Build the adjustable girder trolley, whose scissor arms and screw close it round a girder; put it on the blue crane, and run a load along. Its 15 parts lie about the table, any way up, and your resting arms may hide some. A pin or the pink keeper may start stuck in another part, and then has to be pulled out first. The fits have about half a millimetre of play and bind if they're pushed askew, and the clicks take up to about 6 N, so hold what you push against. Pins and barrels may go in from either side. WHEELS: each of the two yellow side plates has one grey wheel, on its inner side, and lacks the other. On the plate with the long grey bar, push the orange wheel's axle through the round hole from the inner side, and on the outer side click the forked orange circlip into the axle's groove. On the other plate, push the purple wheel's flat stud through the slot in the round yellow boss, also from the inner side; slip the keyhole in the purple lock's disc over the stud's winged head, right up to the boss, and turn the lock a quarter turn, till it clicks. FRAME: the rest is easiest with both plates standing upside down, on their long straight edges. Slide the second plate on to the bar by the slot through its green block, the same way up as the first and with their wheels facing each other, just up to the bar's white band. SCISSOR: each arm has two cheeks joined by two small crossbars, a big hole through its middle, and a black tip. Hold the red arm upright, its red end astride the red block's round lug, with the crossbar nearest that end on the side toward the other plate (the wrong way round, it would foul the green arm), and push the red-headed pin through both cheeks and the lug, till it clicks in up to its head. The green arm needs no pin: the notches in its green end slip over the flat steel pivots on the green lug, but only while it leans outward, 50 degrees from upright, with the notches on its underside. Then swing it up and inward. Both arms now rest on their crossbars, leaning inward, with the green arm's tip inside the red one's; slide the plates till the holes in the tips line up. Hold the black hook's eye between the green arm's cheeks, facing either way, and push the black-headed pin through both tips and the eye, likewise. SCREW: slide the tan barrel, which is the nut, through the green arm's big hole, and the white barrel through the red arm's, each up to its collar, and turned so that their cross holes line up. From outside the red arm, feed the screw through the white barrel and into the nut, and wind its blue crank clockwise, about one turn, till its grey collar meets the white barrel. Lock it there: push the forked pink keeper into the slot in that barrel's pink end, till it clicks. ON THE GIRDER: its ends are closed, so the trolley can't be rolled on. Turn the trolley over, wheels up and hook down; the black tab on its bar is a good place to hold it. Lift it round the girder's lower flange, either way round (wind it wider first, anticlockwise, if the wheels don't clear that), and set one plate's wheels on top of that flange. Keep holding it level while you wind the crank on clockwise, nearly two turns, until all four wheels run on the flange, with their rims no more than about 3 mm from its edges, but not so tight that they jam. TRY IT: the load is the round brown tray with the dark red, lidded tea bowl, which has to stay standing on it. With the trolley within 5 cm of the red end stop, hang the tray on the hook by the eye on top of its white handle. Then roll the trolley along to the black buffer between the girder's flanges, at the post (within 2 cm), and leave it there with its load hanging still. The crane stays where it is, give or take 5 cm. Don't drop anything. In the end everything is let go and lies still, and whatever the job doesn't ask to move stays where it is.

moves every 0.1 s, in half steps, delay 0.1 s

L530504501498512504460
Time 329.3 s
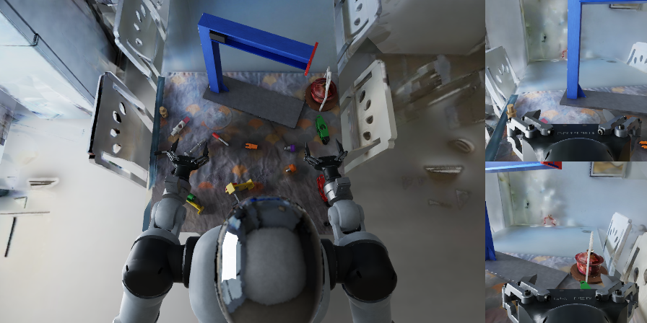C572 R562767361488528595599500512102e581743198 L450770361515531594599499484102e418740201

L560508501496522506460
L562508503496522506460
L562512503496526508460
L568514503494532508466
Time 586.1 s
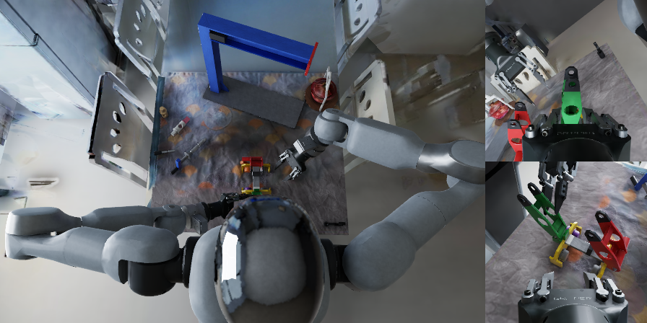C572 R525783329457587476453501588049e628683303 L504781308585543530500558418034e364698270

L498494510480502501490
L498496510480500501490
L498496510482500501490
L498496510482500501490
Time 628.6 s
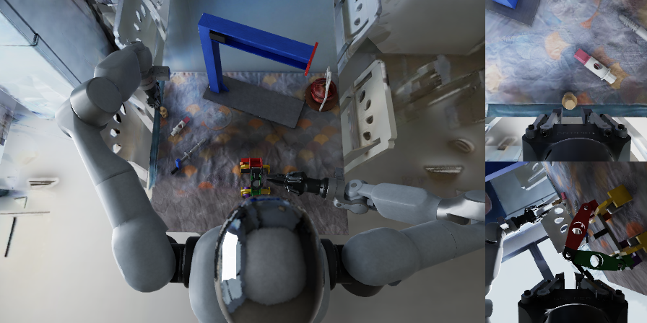C572 R513766324403512522500587451015e641691275 L412790402498600499500499400031e410658331

L504522508
L506510506
L506504508
L506502506500500498469
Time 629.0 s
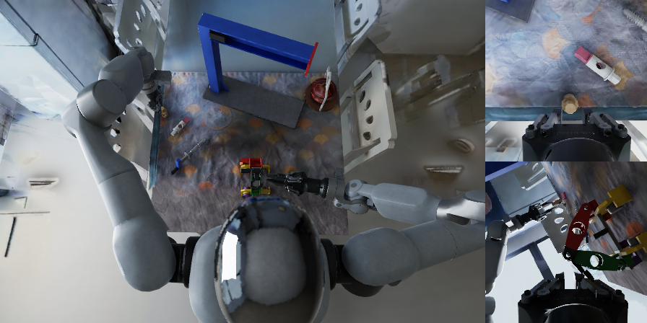C572 R513766324403512522500587451015e641691275 L412795402498600500499499400031e411662332

L506500506500500498469
L506498508502500500481
L508498506502500500485
L508498504502500498485
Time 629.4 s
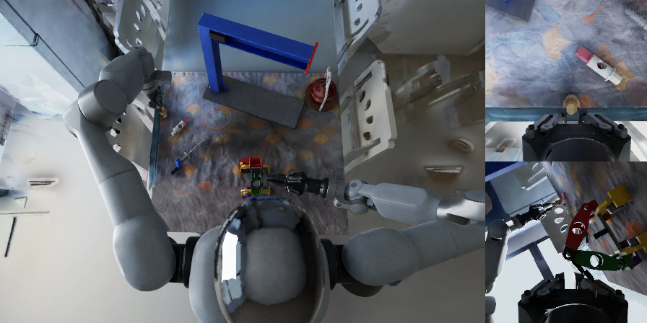C572 R513766324403512522500587451015e641691275 L412795402498600499500499400017e411662332

L506498504502500498485
L506468504
L506438504
L502450508
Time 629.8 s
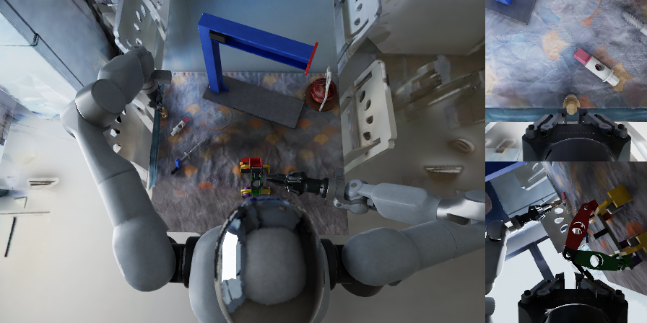C572 R513766324403512522500587451015e641691275 L412791402498600500500500400017e411660331

L500484504e490496494
Le492508498
L506500502
L506498504
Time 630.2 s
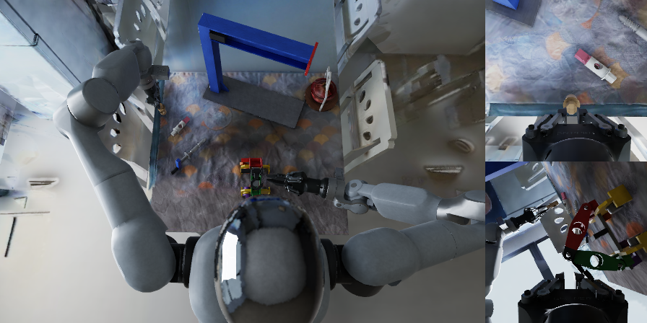C572 R513766324403512522500587451015e641691275 L412787402498600500500500400017e409658330

L504498502
L504498502
hold
L502498504
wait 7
R500498500510496500492 L509478480500500498490
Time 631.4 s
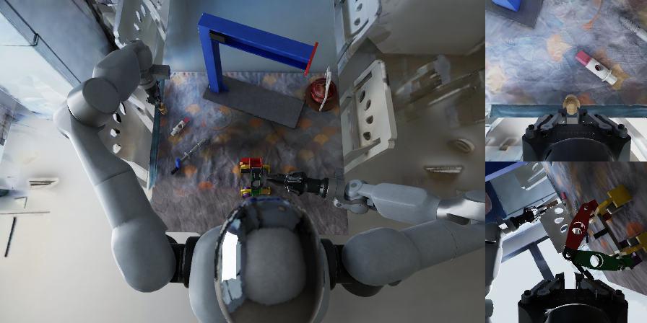C572 R513766324403512522500587451015e641691275 L413787403498600500500500400017e408657329

R498496502520492497492 L516456461500500494490
R498496506522492495500 L520446453500500492490
R498496506512496497500 L511472467
R498496506514496497500 L514474463500502494490
